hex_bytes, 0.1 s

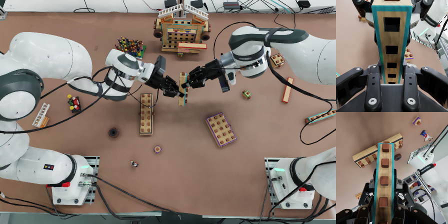R 67 812 414, -87 44 -23, -3 -50 -86, 32. L 56 857 389, 86 43 -27, -2 -50 -86, 32. Camera 1044, -1 95 33, 100 1 0

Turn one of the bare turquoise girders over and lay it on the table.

8017F97FD800800800FF27FC8047E48008008006C5
